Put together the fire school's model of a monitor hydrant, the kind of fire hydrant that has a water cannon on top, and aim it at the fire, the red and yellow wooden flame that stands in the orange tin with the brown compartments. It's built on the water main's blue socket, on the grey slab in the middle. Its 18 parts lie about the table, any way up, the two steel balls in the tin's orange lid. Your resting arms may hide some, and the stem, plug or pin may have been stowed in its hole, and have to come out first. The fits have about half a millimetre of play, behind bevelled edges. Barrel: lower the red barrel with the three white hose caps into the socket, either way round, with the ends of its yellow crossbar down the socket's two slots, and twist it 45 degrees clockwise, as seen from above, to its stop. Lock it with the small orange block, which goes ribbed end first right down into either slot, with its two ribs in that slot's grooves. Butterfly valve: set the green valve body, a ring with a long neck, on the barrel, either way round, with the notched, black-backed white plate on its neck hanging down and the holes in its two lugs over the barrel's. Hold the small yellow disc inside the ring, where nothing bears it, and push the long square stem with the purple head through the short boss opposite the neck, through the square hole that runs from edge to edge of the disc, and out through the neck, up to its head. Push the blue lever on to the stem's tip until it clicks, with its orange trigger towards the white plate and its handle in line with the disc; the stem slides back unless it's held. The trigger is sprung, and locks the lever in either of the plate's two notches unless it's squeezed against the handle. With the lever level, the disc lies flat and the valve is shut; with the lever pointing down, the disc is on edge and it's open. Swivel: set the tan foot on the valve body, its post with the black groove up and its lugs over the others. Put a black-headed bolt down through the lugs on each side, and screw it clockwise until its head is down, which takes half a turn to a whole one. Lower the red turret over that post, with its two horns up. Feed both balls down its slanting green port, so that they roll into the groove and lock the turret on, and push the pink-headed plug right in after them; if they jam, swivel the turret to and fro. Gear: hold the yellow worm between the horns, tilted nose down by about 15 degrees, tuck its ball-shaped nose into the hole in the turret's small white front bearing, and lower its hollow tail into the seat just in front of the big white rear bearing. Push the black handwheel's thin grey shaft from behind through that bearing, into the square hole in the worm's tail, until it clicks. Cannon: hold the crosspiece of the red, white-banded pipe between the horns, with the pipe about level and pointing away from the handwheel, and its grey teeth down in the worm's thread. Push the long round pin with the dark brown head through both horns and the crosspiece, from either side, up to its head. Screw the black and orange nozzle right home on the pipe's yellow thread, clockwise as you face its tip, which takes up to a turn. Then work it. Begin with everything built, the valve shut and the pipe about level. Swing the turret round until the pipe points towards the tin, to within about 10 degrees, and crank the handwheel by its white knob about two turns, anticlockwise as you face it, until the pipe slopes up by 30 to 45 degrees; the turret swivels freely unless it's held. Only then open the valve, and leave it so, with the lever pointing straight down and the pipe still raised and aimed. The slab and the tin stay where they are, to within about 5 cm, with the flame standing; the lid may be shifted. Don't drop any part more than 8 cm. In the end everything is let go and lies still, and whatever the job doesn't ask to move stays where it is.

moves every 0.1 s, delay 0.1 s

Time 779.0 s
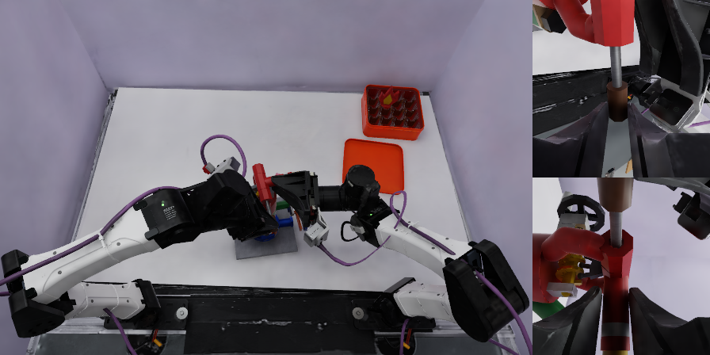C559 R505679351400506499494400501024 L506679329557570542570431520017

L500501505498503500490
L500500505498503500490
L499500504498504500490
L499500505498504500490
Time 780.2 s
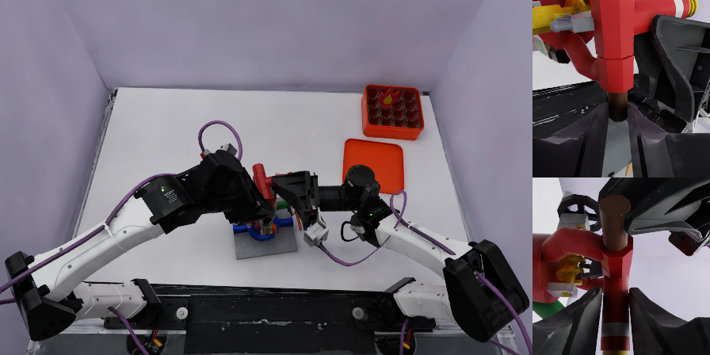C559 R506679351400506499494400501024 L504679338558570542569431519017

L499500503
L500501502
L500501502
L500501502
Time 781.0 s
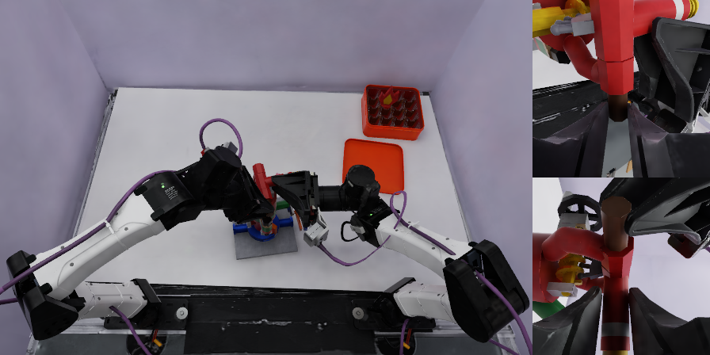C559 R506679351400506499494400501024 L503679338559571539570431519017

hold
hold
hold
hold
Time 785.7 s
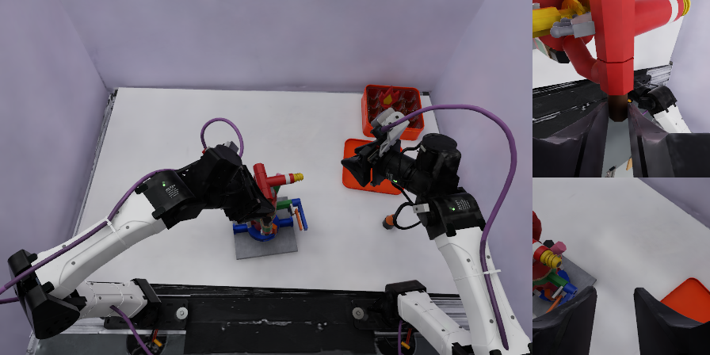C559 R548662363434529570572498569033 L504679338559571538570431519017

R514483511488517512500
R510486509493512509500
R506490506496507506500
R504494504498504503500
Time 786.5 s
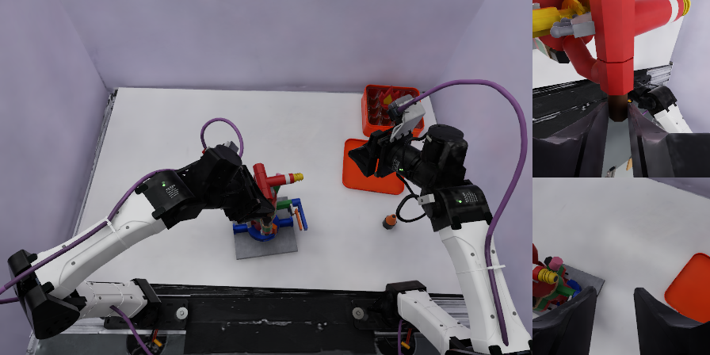C559 R552660366444532576583516554033 L504679338559571538570431519017

R500492503
R500495502
R500497502
hold
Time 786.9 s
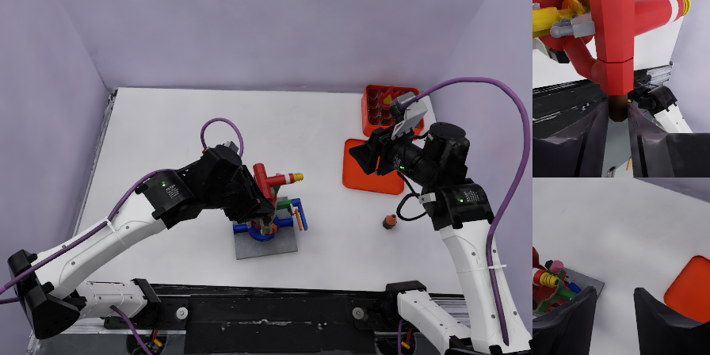C559 R552658366444531577583515554033 L504679338559571538570431519017

hold
L497500500500506500490
L494500499500512500490
L491501498500519500490
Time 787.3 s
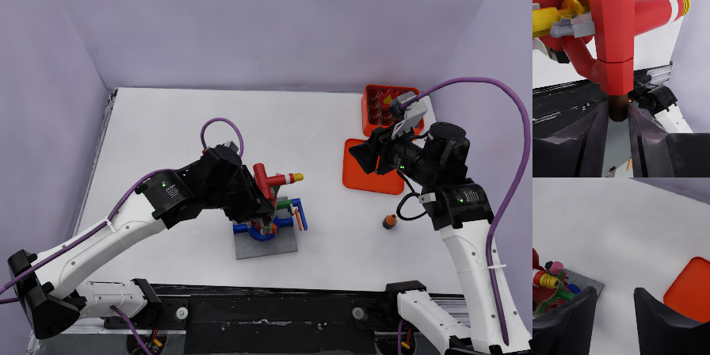C559 R552658366444531577583515554033 L504679338559571538570431518017

L488501497500525500490
L488501496501529500490
L488500495501532501490
L489500495500533501490
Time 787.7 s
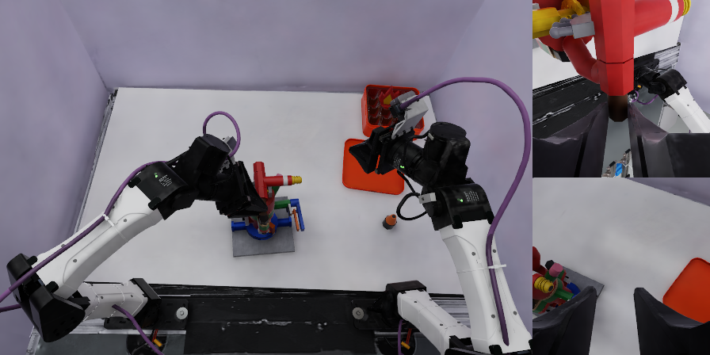C559 R552658366444530577583515554033 L500679338565571527572431507017

L489500495500534500490
L489500496500534499490
L489500497501533498490
L493500496501527498490
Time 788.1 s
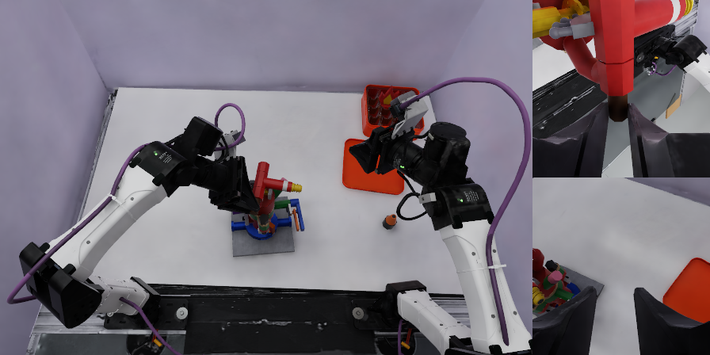C559 R552658366444530577583515554033 L496679339569572509573432488017

L494500497500524497490
L495499497500523497490
L496498498499521497490
L496498498498522497490
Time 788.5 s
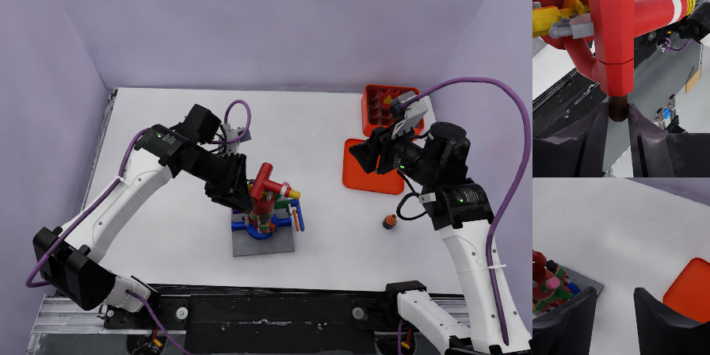C559 R552658366444530577583515554033 L493679339568573497570434473017

L496498499498522496490
L499498498497518496490
L501498496497513495490
L503498495497508495490
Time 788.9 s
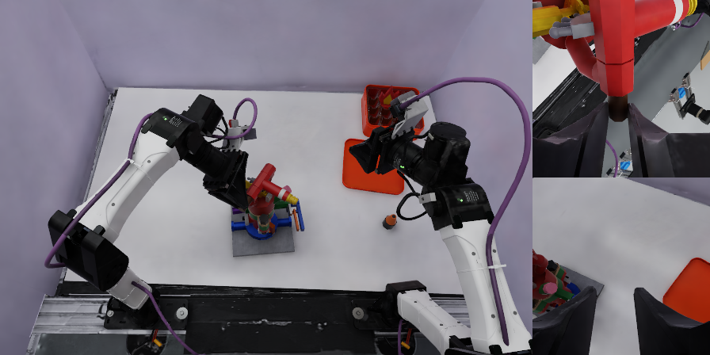C559 R552658366444530577583515554033 L491679340566574486566435462017

L505497495496506495490
L506497495496505495490
L507497495496504495490
L507497495496504495490
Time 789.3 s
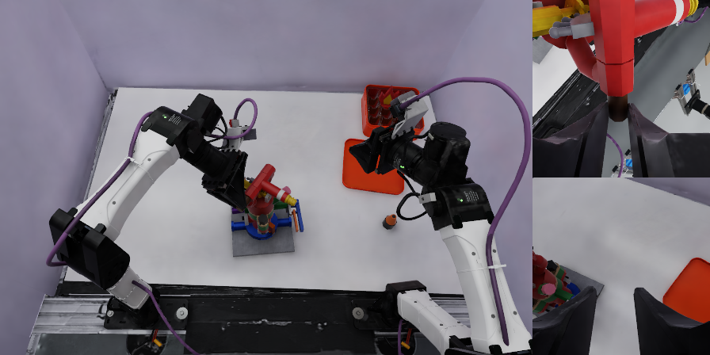C559 R552658366444530577583515554033 L490680340565574486565435460017

L507497495496504495490
L507497495496504495490
L507497495496504495490
L507497495496504495490
L507497495496504495490
L507497496495504495490
L507497496495504495490
L507497495496504495490
L506497495496503495490
L506497495496503495490
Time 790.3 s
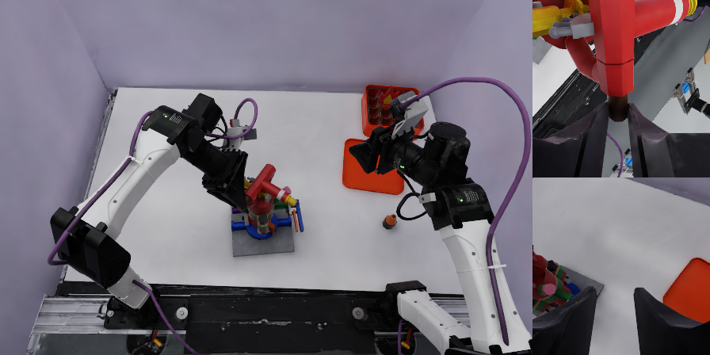C559 R552658366444530577583515554033 L490680340566574485564435460017

L506497495496503495490
L504498497498502497490
L501499499500500500490
L498500500501499502490
hold
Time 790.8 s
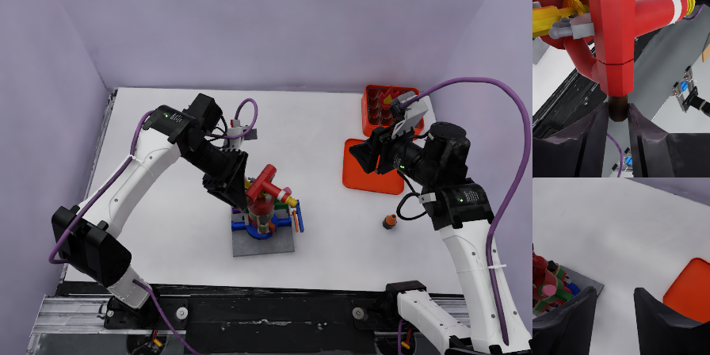C559 R552658366444530577583515554033 L490680340566573483563434460017

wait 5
R506512499495501494513
R512524499490503488513
R519536498486503482510
R524540497485504479500
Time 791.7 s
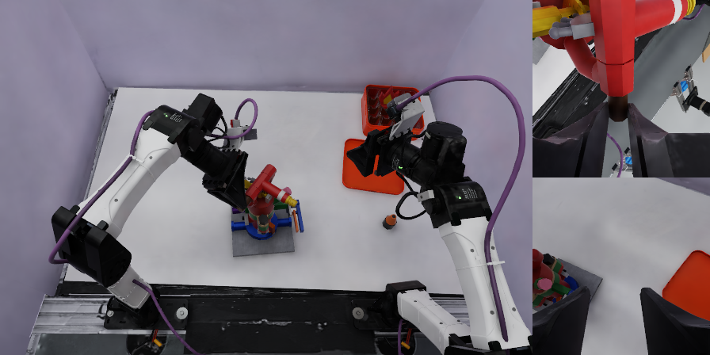C559 R553663367446538575584514553045 L490680340566573483563434460016

R520526496490503483500
R522525496491502483500
R524526496490501482500
R521520498492501484500
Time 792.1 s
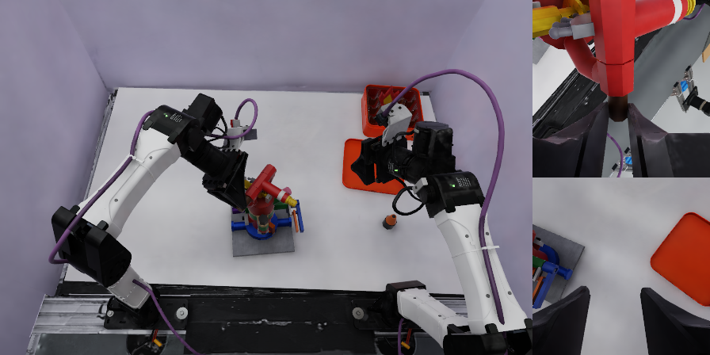C559 R558674366454556569586508550046 L490680340566573483563434460016

R522525497490500483500
R523527496490499482500
R521520497492499485500
R522525497490498484500
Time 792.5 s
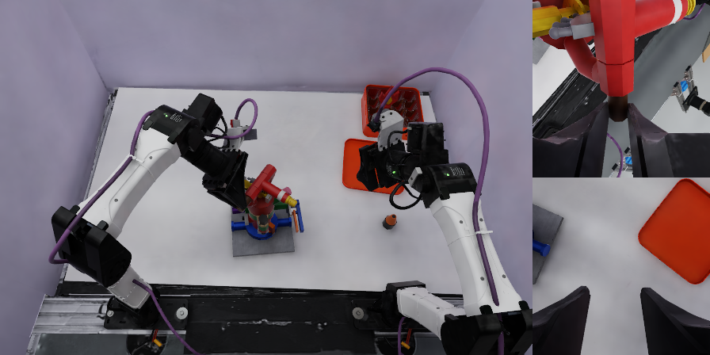C559 R563684365463569562587502550046 L490680340566573483563434460016

R524529496488497483500
R520525496490497485500
R522529495488496485500
R523532493486494484500
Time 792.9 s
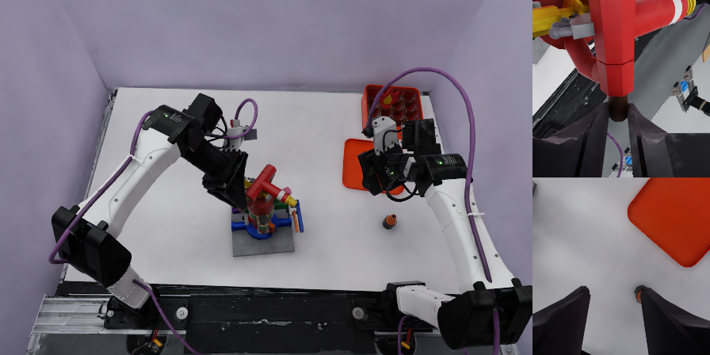C559 R568692365471580553585497552046 L490680340566573483563434460016

R521528493488495486500
R522534492485494486500
R523536490484493485500
R520530490486494487500
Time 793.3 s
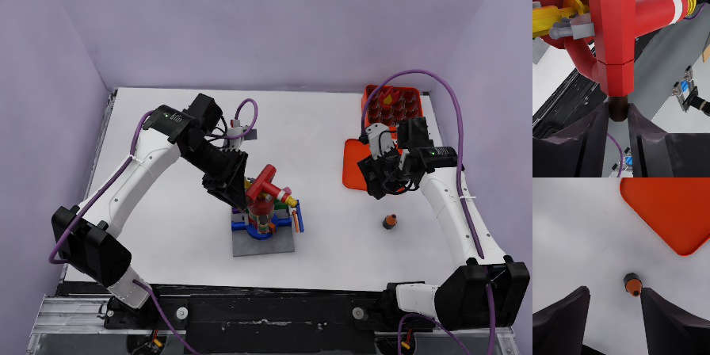C559 R573701365478588542582494557046 L490680340566573483563434460016

R521535489484493487500
R523536488483491487500
R520529490486492488500
R520532488484492488500
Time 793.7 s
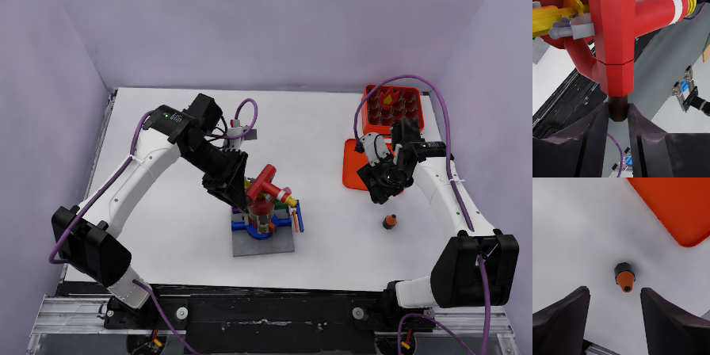C559 R578711365485595528578494563046 L490680340566573483563434460016

R519529487485491489500
R519528488485491490500
R515521488488493492500
R513516489490494493500
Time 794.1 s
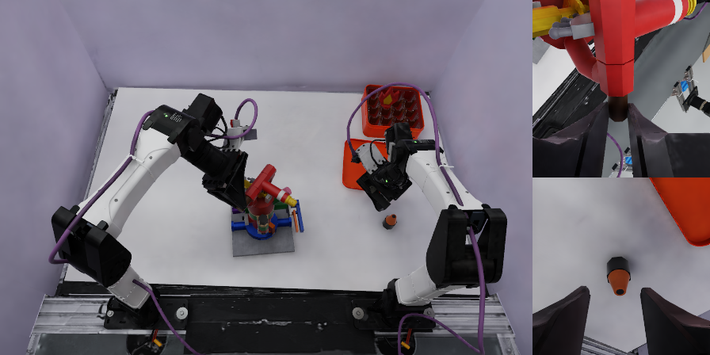C559 R582721363491599514572496569046 L490680340566573483563434460016

R511513490491495494500
R510513490491495494500
R510514490491496495500
R509511490492496495500
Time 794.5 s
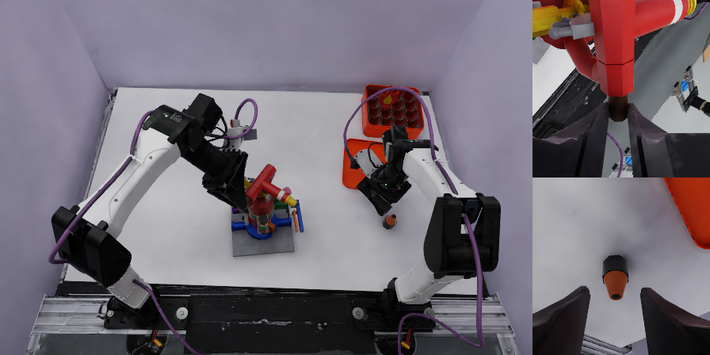C559 R584725362494600508569498572046 L490680340566573483563434460016

R509509491493496496500
R508509492493496496500
R508510491493496496500
R507508491494497496500
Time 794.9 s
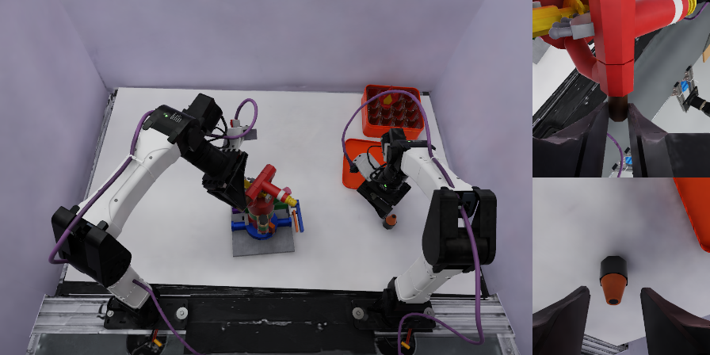C559 R586727362496600504568500574046 L490680340566573483563434460016

R506505492495497496500
R505502492496498497500
R505501493496498497500
R504500492496499498500
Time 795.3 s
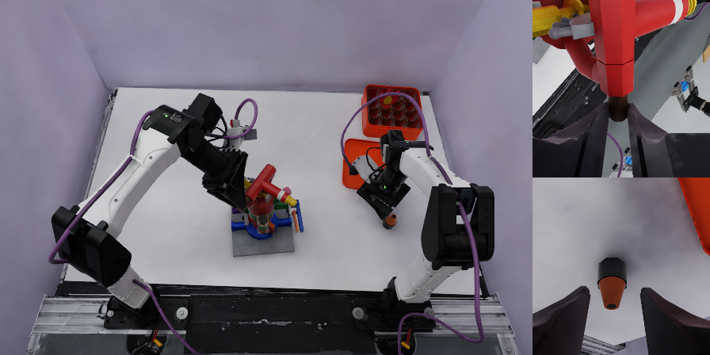C559 R586729362497600502566500575046 L490680340566573484563434460016

R504500492496499498500
R503500492496499498500
R502500494497499498500
R501500494497500499500
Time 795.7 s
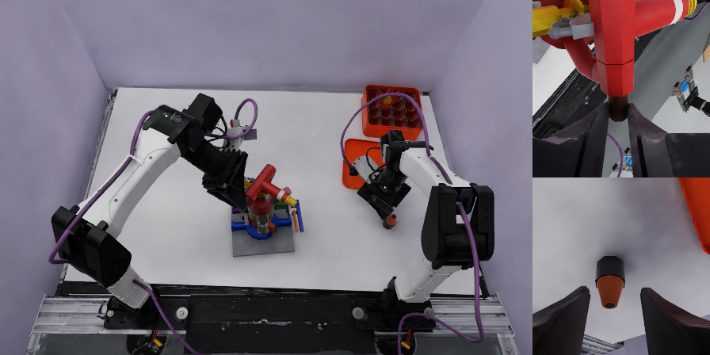C559 R587730362499600502566500575046 L490680340566573484564434460016

R500500496
R500500497
hold
hold
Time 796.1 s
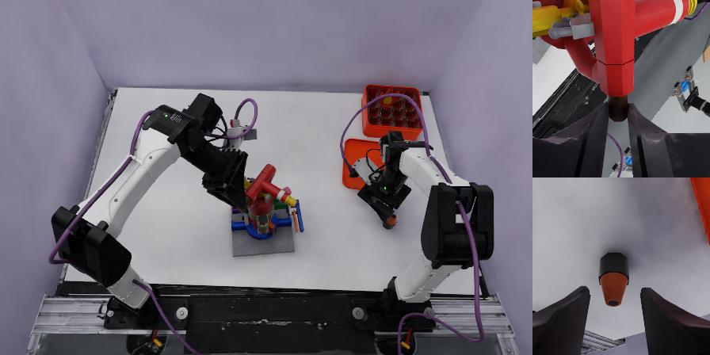C559 R587730360499600499566502575046 L490680340566573484564434460016

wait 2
R501507502501500499500
R503514503501499498500
R505520501
R506523500
R506521500501500499500
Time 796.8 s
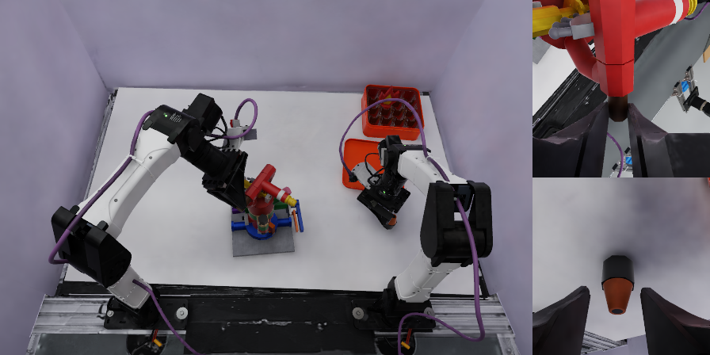C559 R588733358500600496565503576046 L490680340566573484564434460016

R506518500
R505512503
R503506504
R502502506503500500460
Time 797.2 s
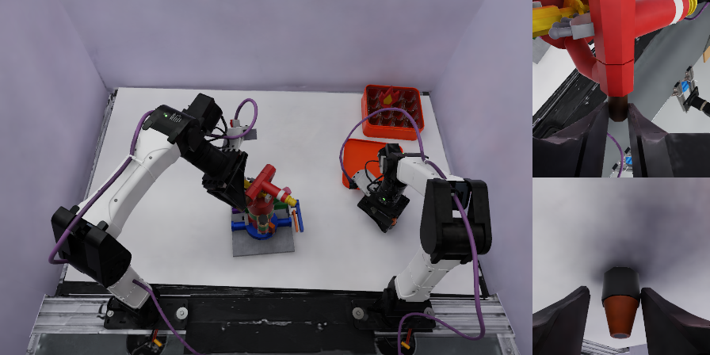C559 R589739356501600495566504575046 L490680340566573484564434460016

R501501506502500500460
R501501505502500500466
R501500504502500500469
R501500504501500500469
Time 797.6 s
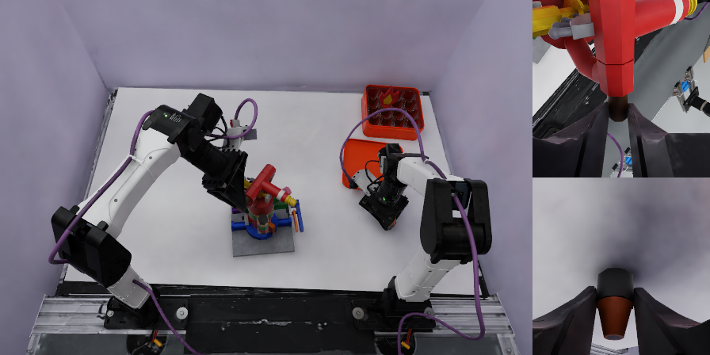C559 R589739356501600496566503575032 L490680340566573484564434460016

R501500503501500500469
R501491503
R501483503
R501469502
R500457503
R499461501
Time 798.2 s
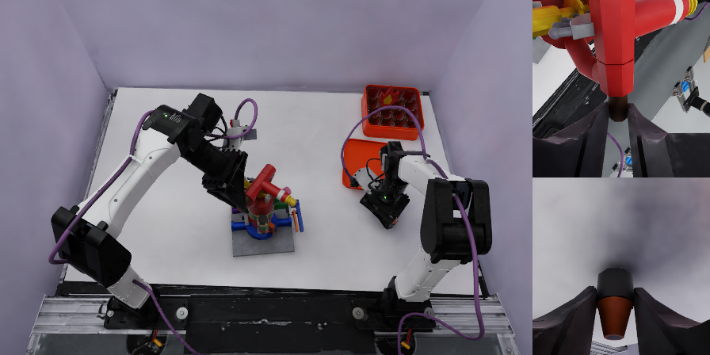C559 R590736357501600495566503575032 L490680340566574484564434460016

R499471499
R499483495
R499489495
R499489498
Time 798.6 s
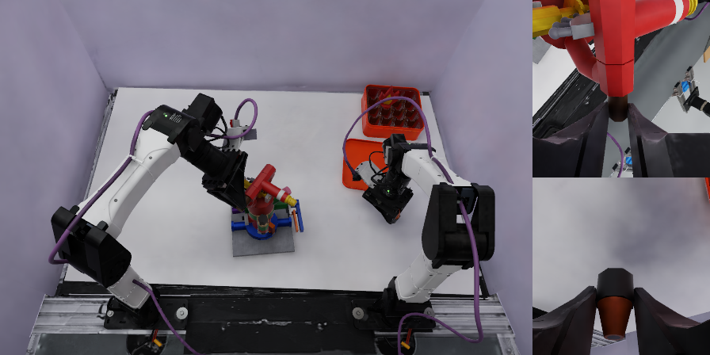C559 R590731358501600496566502575032 L490680340566574484564434460016

R499489499
R499490501
R499491502
R499495502
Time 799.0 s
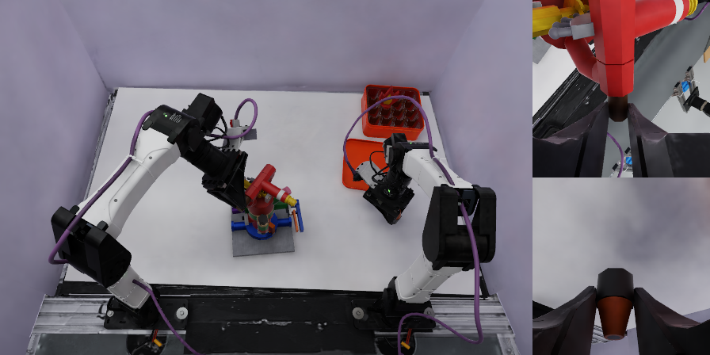C559 R590729357501600496566503575032 L490680340566574484564434460016

hold
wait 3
R495488499502499500490
R491475497505497500490
R483463495512493500490
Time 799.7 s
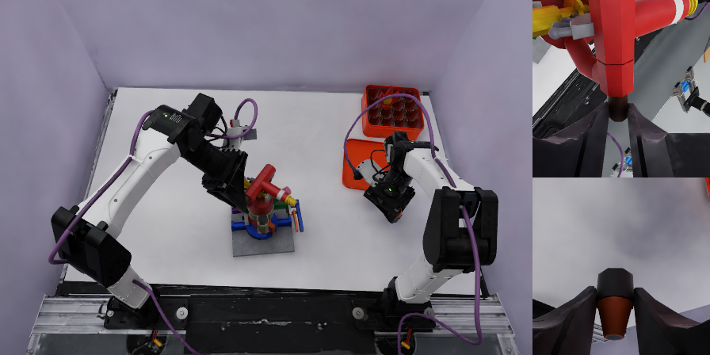C559 R590728357501600497566502575032 L490680340566574484564434460016

R476458493518489500490
R473461491520487501490
R473470487519487502490
R474480485517487502490
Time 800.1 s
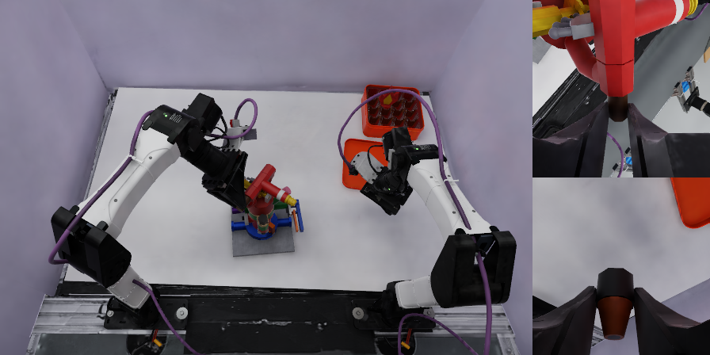C559 R583711357499598519557485581032 L490680340566574484564434460016

R474485487517486503490
R473485491519486504490
R473484496521486506490
R471484499522486507490
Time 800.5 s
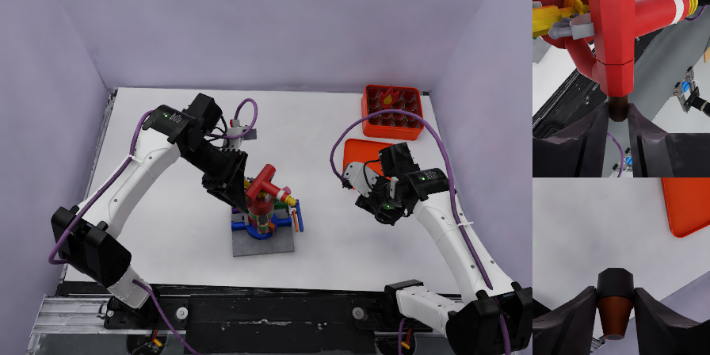C559 R576703350492593537546471584032 L490680340566574484564434460016

R470484501522486508490
R468484501522485509490
R466484502522485510490
R465484502522485512490
